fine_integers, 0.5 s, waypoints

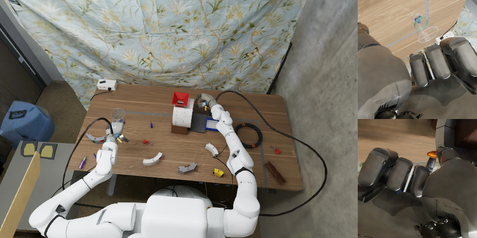R 803 -73 120, 11 54 -84, -97 22 2, 7, tips -29 -164 229, -30 -180 230, -9 -152 134, 12 -153 130, 32 -157 124. L 497 356 191, 24 10 -97, 90 36 26, 95, tips -66 118 226, -70 232 225, -23 155 128, -2 156 126, 18 164 119. Camera -106 5 1329, 54 2 -84, 6 -100 1
80259,-7254,12034,-16463,20762,5101,740,-2936,-16370,22919,-2973,-17977,23005,-940,-15167,13393,1195,-15325,12962,3188,-15662,12366,49688,35627,19093,16684,24718,3259,9499,-6595,11756,22617,-6957,23194,22535,-2301,15530,12756,-200,15624,12591,1843,16417,11945

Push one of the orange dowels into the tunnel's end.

80249,-7159,11956,-16480,20740,5112,2649,-3426,-15617,23262,-3181,-18644,23262,-939,-15167,13393,1195,-15325,12962,3188,-15662,12366,49711,35654,19120,16674,24721,3238,9500,-6595,11756,22617,-6958,23194,22535,-2301,15529,12757,-200,15624,12592,1843,16417,11945
